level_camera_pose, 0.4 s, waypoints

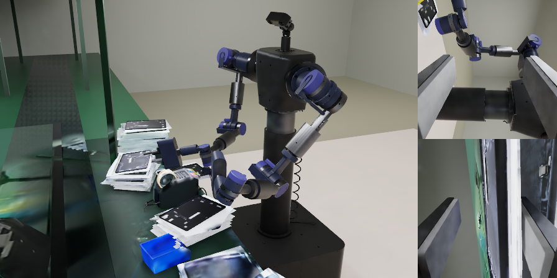R -317 805 1923, -96 25 16, 24 97 -4, 36. L 23 625 1457, -9 0 100, 0 -100 0, 46. Camera 930, 0 34 94, 100 0 0
R421701731404525516524597496036 L506656614491500600500400500046

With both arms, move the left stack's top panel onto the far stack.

R422701730406531516530595495036 L506657615491501600499400501046
